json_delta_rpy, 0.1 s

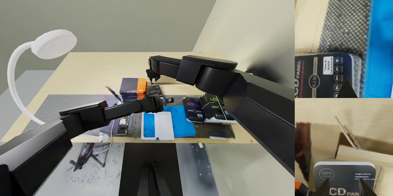R 647 -13 69, 0 0 -100, 23 -97 0, 31. L 457 -56 71, 43 -49 -75, -90 -19 -39, 0. Base. Camera 219 26 561, 49 1 -87, 1 -100 -1

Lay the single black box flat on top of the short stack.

{"right": {"position": {"x": 2.6, "y": 1.1, "z": -0.2}, "rotation": {"roll": 0.0, "pitch": -0.1, "yaw": 0.2}}, "left": {"position": {"x": -1.8, "y": 0.9, "z": -1.0}, "rotation": {"roll": 0.3, "pitch": -0.1, "yaw": 0.5}}}
